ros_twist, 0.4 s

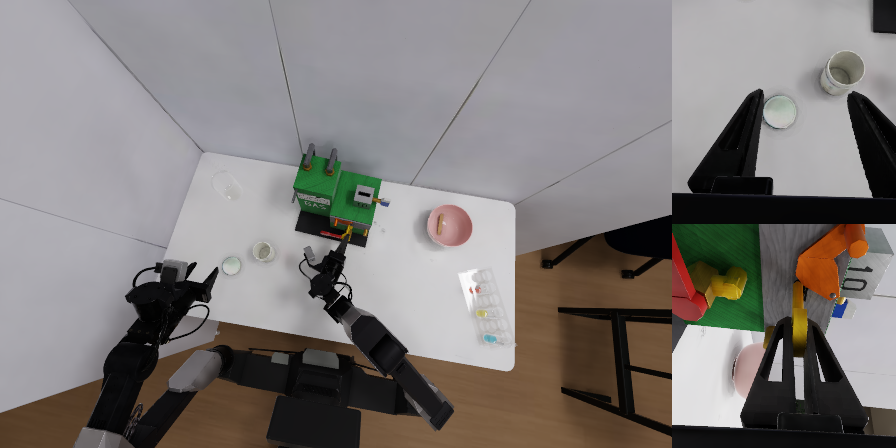R 428 -19 121, 96 -27 -5, 5 1 100, 7. L 264 332 242, 76 -2 -64, -2 -100 0, 58. Camera 235 -16 952, 27 4 -96, 16 -99 0

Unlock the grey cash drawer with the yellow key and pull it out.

right_twist: {linear: {x: -0.002, y: -0.001, z: 0.003}, angular: {x: 0.00, y: 0.00, z: 0.00}}
right_gripper: {position: 0.000}
left_twist: {linear: {x: 0.000, y: 0.000, z: 0.000}, angular: {x: 0.00, y: 0.00, z: 0.00}}
left_gripper: {position: 0.059}
